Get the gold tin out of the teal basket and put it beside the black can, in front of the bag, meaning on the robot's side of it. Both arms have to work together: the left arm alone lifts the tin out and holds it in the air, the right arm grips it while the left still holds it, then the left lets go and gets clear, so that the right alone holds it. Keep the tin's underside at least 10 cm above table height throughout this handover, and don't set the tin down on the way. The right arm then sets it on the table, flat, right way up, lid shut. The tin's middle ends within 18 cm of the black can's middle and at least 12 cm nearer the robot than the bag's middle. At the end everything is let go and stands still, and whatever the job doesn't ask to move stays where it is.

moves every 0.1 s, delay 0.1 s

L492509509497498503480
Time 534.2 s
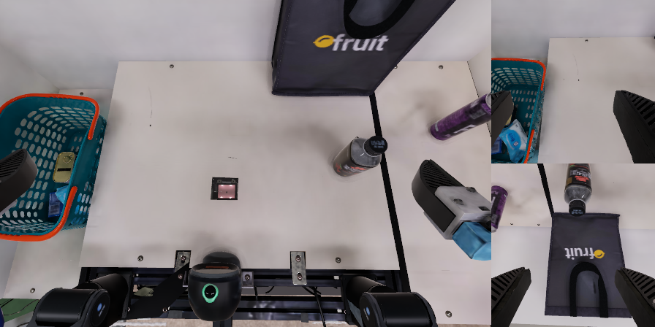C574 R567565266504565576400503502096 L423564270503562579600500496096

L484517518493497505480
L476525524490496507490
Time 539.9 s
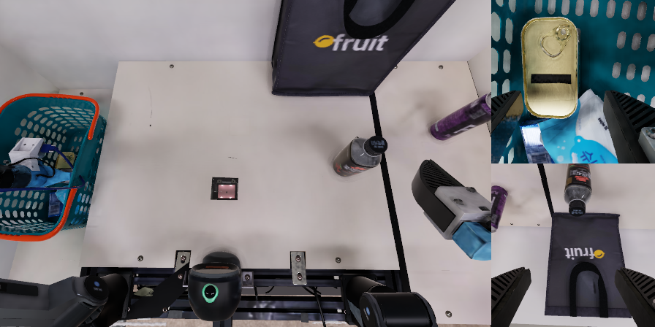C574 R567565266504565576400503502096 L359671290489596527599512498077

L492509507
L493507506
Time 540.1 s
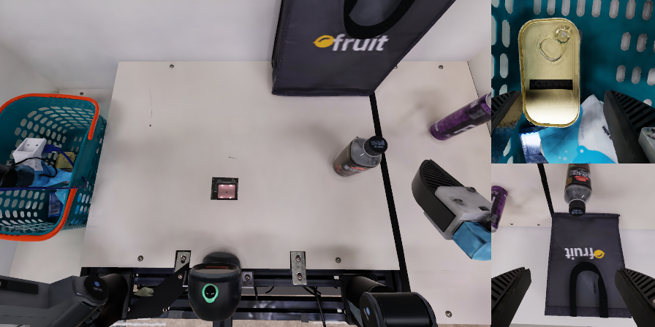C574 R567565266504565576400503502096 L358673290488596527599513498077

L493506506
L494505506
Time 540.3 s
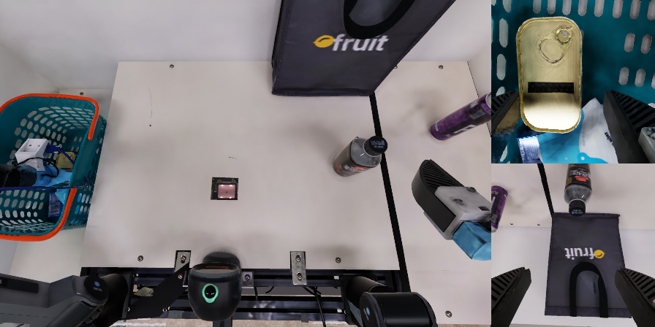C574 R567565266504565576400503502096 L358675291488596527599513499077

L495503506
L495502505
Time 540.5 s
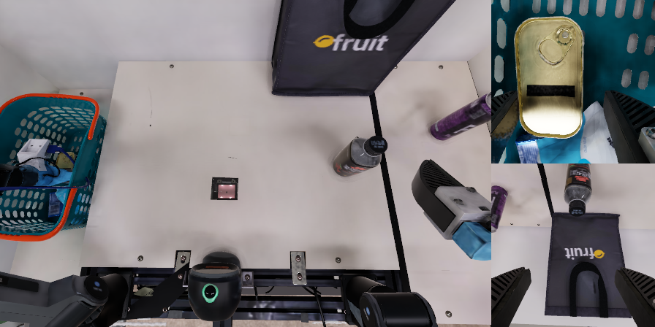C574 R567565266504565576400503502096 L357676291488596527599513499077

L495501505
L496501505
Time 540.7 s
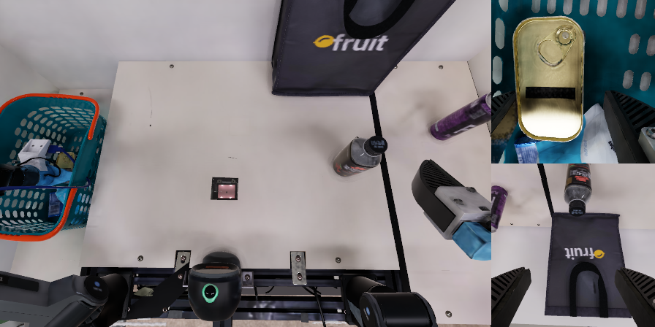C574 R567565266504565576400503502096 L357677291488595527599513499077

L496500505
L496499505
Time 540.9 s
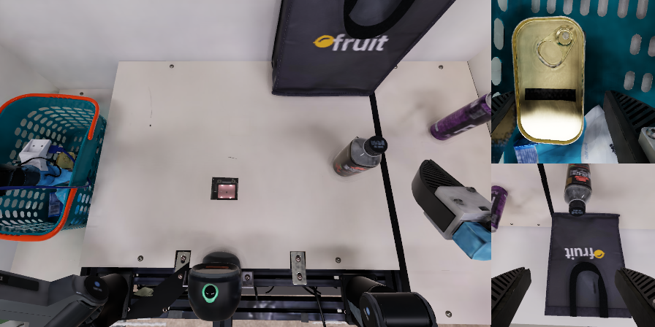C574 R567565266504565576400503502096 L357677291488595527599513499077

L496498504501500501460
L496498504501500501460
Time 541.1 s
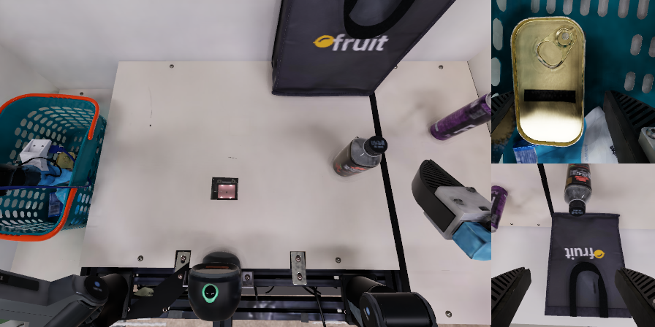C574 R567565266504565576400503502096 L357678292488595527599513499070

L497498503501500501460
L498498503500500500460
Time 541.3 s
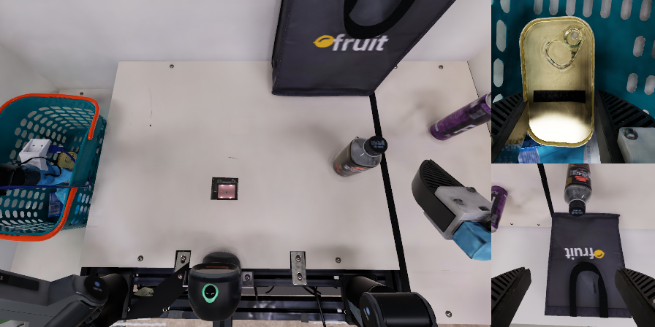C574 R567565266504565576400503502096 L357677292487595528599514499055

L498498503500501500460
L499498502501500500460
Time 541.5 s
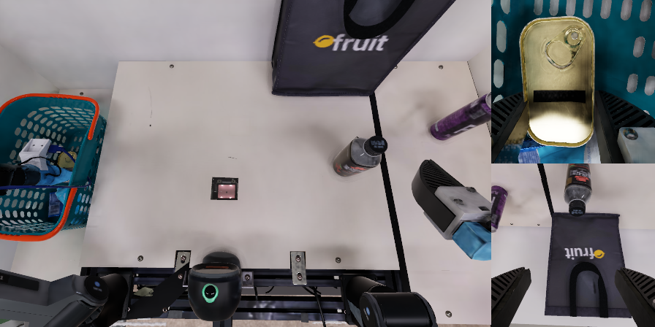C574 R567565266504565576400503502096 L356677292487595528599514499055

hold
hold
